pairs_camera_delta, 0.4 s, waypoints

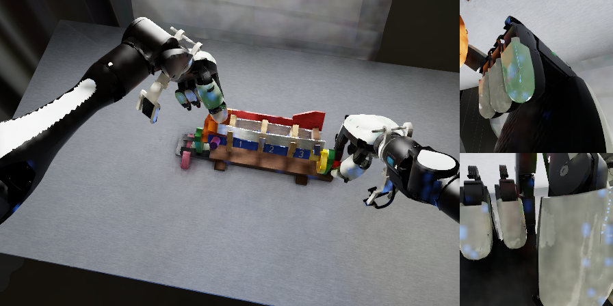R 222 25 758, -67 34 66, -18 79 -59, 20, tips 39 97 68, 42 54 75, 24 77 -1, 40 74 -13, 55 71 -26. L -15 -79 735, 69 62 36, -5 -46 89, 10, tips 21 -89 80, 23 -55 84, 15 -74 14, 32 -73 3, 49 -72 -7. Camera 750, 0 -40 -92

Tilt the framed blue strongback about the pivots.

R: position x=+20 y=-10 z=-20 rotation rx=+0.1 ry=-0.2 rz=+1.3 grip=+5 thumb thumb_x=+0 thumb_y=+0 thumb_z=+0 index index_x=+0 index_y=+1 index_z=+0 ring ring_x=+0 ring_y=+0 ring_z=+0 little little_x=+0 little_y=+0 little_z=+0 | L: rotation rx=-0.1 ry=+0.0 rz=-0.1 grip=-10 thumb thumb_x=+0 thumb_y=+0 thumb_z=+0 ring ring_x=+0 ring_y=+0 ring_z=+0
